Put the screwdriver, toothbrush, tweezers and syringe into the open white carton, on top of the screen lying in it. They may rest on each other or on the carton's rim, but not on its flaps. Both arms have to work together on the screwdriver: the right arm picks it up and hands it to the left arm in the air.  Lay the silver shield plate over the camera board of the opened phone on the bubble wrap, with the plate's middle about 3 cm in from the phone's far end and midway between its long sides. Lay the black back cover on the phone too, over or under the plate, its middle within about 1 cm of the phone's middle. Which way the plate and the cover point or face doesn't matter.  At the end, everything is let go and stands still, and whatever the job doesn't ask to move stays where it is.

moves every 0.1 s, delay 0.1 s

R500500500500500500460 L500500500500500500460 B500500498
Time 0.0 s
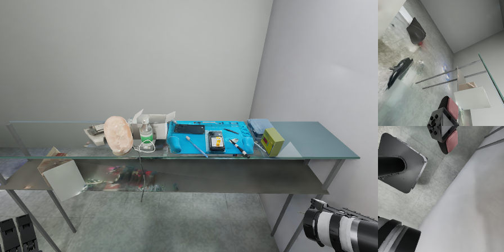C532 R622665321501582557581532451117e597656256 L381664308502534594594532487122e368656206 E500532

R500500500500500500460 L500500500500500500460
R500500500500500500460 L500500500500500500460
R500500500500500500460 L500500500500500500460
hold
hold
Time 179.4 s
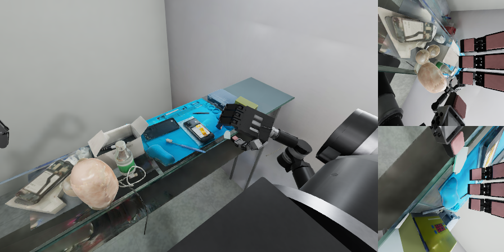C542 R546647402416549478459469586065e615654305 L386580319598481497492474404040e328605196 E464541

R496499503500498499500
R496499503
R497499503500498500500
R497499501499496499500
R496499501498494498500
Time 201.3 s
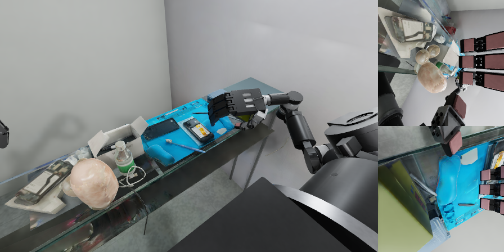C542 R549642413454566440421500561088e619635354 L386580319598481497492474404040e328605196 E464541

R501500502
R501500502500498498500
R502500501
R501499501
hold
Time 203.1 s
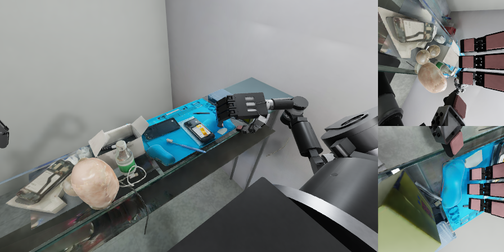C542 R551644411448567447428498569065e624639344 L386580319598481497492474404040e328605196 E464541

R504503488502514503500
R503504487502514503500
R503503486502514503500
R503503487502513503500
R502502491501508502500
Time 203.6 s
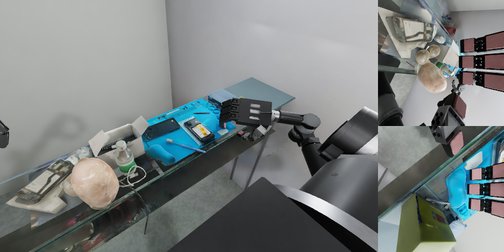C542 R553645405433566466449491585065e628647321 L386580319598481497492474404040e328605196 E464541

R500502492500507500500
R499501492500510500500
R499501492500509500500
R499501493499508500500
R500500493499508500500
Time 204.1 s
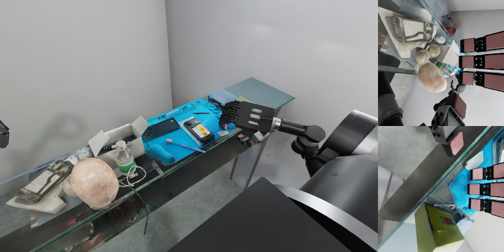C542 R553646402428565478463490593065e626651307 L386580319598481497492474404040e328605196 E464541

R500500493500507500500
R499501494500506500500
R499501495500506500500
R499500495500506500500
R498500495500505500500
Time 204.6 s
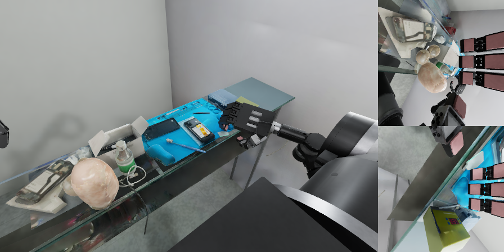C542 R553646399425565487475491596065e623652297 L386580319598481497492474404040e328605196 E464541

R498501496500504500500
R499501497500504500500
R499500497500504500500
R499500497
R499500497500502500500
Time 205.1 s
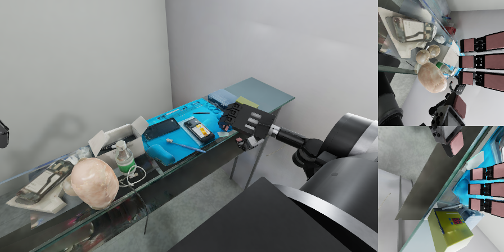C542 R552646397425566493483490598065e620653290 L386580319598481497492474404040e328605196 E464541

R499500498500503500500
R499500498500503500500
R499500497500503500500
R499500497499503500500
R499500497499503500500
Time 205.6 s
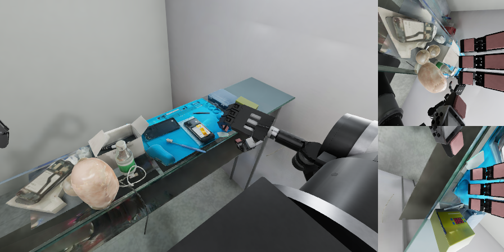C542 R551646396425566497488491599065e618653286 L386580319598481497492474404040e328605196 E464541

R500500498500503500500
R499501498500503500500
R499500497500503500500
R499500498500503500500
hold
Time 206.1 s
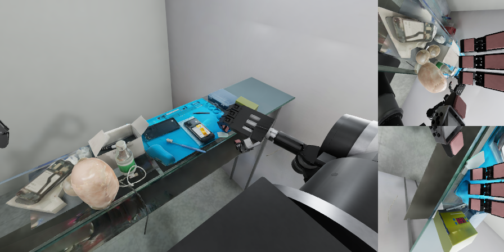C542 R551646395425566502494491599065e616653283 L386580319598481497492474404040e328605196 E464541

hold
hold
hold
R502498502500495502500
R503496505500491503500
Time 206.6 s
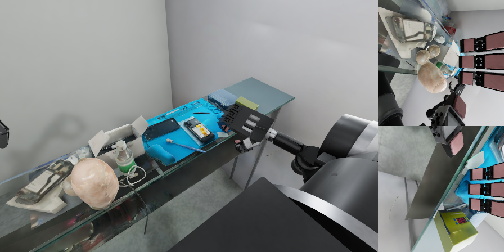C542 R551646395424565501493491599065e615653283 L386580319598481497492474404040e328605196 E464541

R504495507500491503500
R503495507500491504500
R500497507500488503500
R496499507499485502500
R495499507498484501500
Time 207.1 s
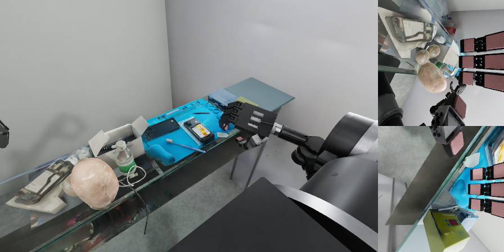C542 R551644397422560484473491596065e621652297 L386580319598481497492474404040e328605196 E464541

R495499507499483501500
R495499507499484502500
R495499507498484502500
R495499507499484501500
R495499508499484501500
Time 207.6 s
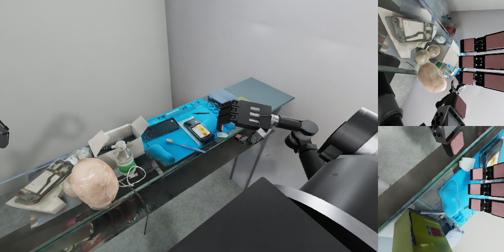C542 R548644400430557458444492582065e624649320 L386580319598481497492474404040e328605196 E464541

R494499507498484502500
R494498507498484502500
R494498508499483502500
R494498508499484502500
R492501504499491501500
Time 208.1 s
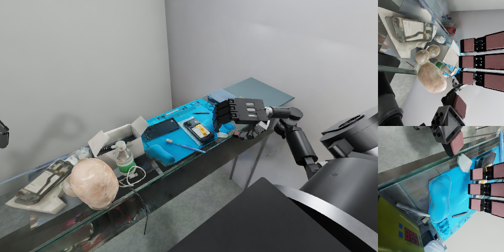C542 R546645403445554436421492561065e619643342 L386580319598481497492474404040e328605196 E464541

R490503500
R495503498
R499503499
R500505500
R502503500500501500500
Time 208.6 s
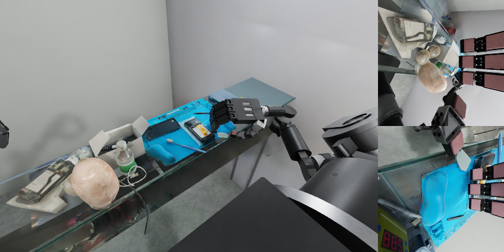C542 R543646403448553433418492557065e616642347 L386580319598481497492474404040e328605196 E464541

R505501501500502500500
R506501500500506501500
R505500498501509501500
R505501496501510501500
R505502496500510501500
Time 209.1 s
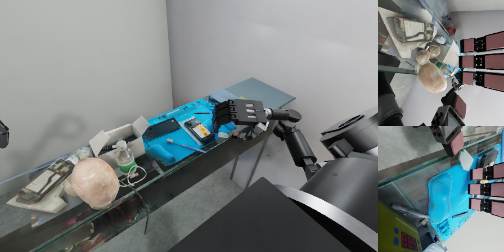C542 R545646403441553439425490565065e619644340 L386580319598481497492474404040e328605196 E464541

R505502496500510501500
R504502496500510501500
R504501496500510500500
R504501496500510500500
R503501497500506501500
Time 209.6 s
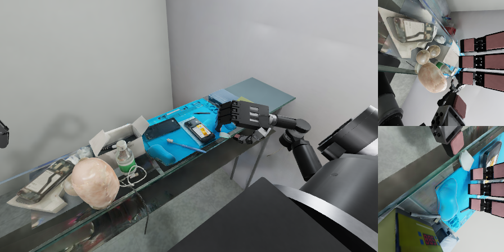C542 R548647402429552452439489578065e622649325 L386580319598481497492474404040e328605196 E464541

R502502498501506501500
R502501498501508500500
R502501497500506500500
R502501498500505501500
R502500498500506501500
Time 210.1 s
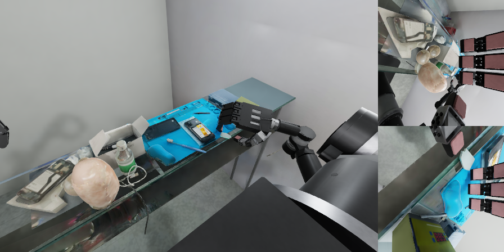C542 R549647401424552462449488585065e622651315 L386580319598481497492474404040e328605196 E464541

R502501498500507500500
R501501498500504500500
R500500499500500501500
R499500502500497501500
R499500503500497502500
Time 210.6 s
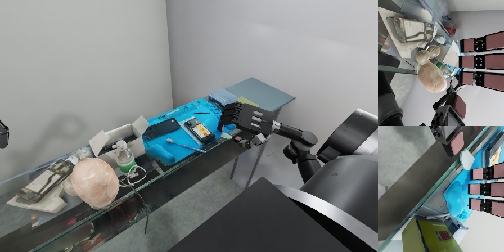C542 R549647400421551466454487588065e620652310 L386580319598481497492474404040e328605196 E464541

R499499503501497502500
R499500502500497501500
R499500503500497501500
R499499503500497502500
R499499503500497502500
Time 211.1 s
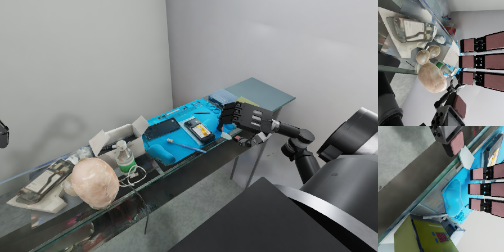C542 R549647401422549462449485585065e620652315 L386580319598481497492474404040e328605196 E464541

hold
hold
hold
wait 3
R499500498500497502516
R497500497500495504516
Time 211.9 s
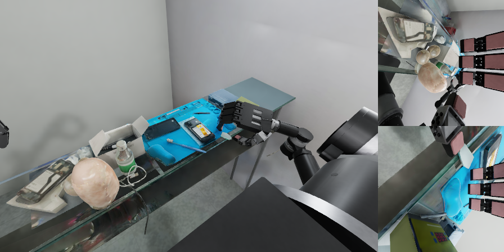C542 R549647402422548459447484583070e619652317 L386580319598481497492474404040e328605196 E464541

R497499498500496504500
R498499498499497502500
R498500498499497502500
R498499498500497503500
R498499498500497503500
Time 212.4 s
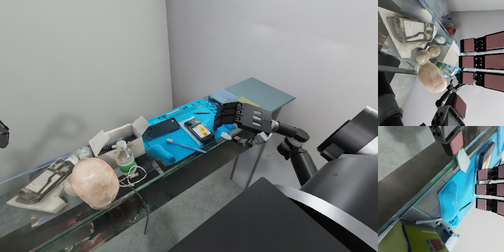C542 R547647400423543453442482579080e618651321 L386580319598481497492474404040e328605196 E464541

R499500499500497502500
R499500499500498502500
R499499499
R498499499500499501500
R498500499
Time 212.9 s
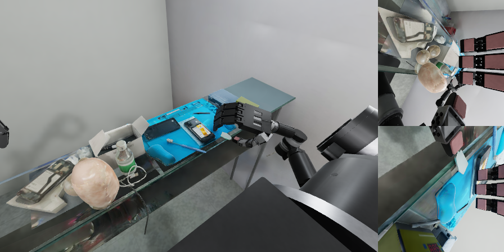C542 R547647399423540451440479577080e616651322 L386580319598481497492474404040e328605196 E464541

R497500500
R497500500501500501500
R498500500
R498500499
R498500500
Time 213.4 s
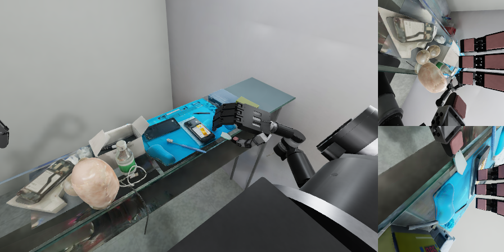C542 R545647399423540451440478577080e615652323 L386580319598481497492474404040e328605196 E464541

R498500501
R499500501
R499500501
hold
hold
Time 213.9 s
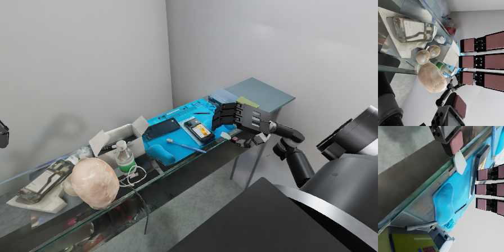C542 R545647400423540451440478577080e615652323 L386580319598481497492474404040e328605196 E464541

hold
hold
R500501500500500500480
R500502500499500499480
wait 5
R500501500499500499500
R500501500498500498500
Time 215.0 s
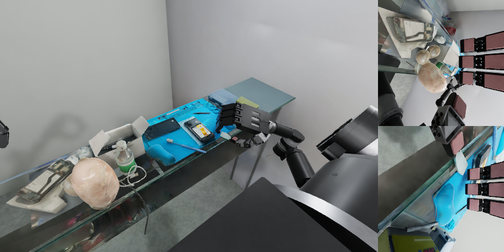C542 R545648400423540450440479577060e615652323 L386580319598481497492474404040e328605196 E464541

hold
hold
hold
hold
R500500500501500500488
R500500500502500502488
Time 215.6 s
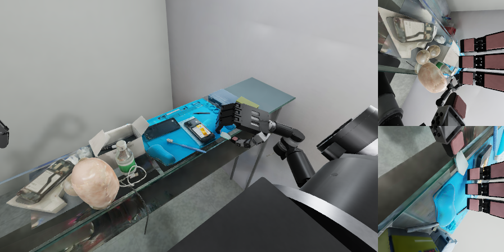C542 R545648400423540450439481577055e615652323 L386580319598481497492474404040e328605196 E464541

hold
hold
hold
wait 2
R500498501
R499496501
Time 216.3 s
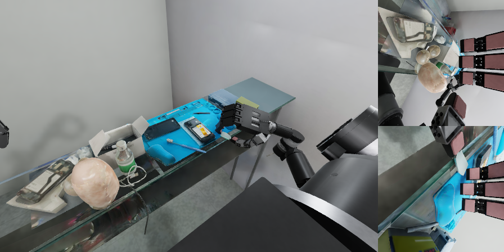C542 R545648400423540450440479577048e615652323 L386580319598481497492474404040e328605196 E464541

R498496502499500499500
R497496502498500498500
R497495502499500498500
R497495503499500498500
R498498502
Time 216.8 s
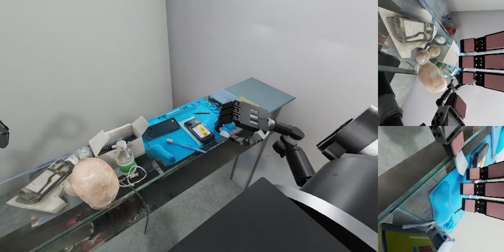C542 R543646401424540449439482577048e615651324 L386580319598481497492474404040e328605196 E464541

hold
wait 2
R496496503499501498500
R491493506497502496500
R490492506497503495500
R493495504499502497500
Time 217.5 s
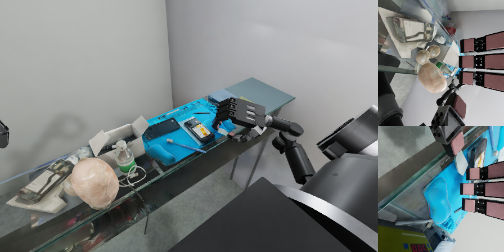C542 R541643403425542450440488579048e615651326 L386580319598481497492474404040e328605196 E464541

R492496503499502498500
R489496503498503498500
R489497503499503499500
R489497503499503499500
R487496503499503498500
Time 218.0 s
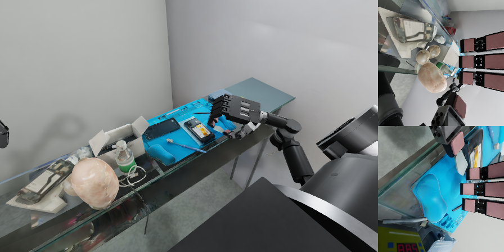C542 R536642405424544452444492583048e613652326 L386580319598481497492474404040e328605196 E464541

R489497502499502498500
R489498502499502499500
R487499502500503500500
R487499501500503500500
R486499502500503500500
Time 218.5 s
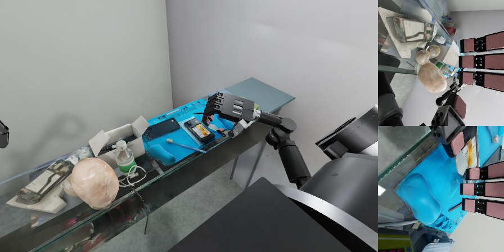C542 R529640406422544456448495586048e609653325 L386580319598481497492474404040e328605196 E464541

R486499502500503500500
R487499502500503500500
R487499502500503500500
R486499502500503501500
R486500502500503501500
